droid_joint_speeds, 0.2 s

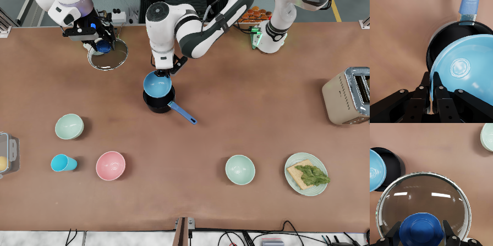R joints 26 -35 7 -143 5 107 26, 296 -311 333, 0 0 -100, 9 -100 0, 63. L joints -38 31 -28 -93 13 121 -119, 327 -71 182, -4 -3 -100, 75 -66 -1, 7. Camera 827 26 940, -32 -1 -95, 0 100 -1

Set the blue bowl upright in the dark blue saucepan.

[0.00, 0.00, 0.00, 0.00, 0.00, 0.00, 0.00, 0.75, -0.05, 0.11, 0.03, 0.05, 0.03, 0.05, -0.02, 1.00]
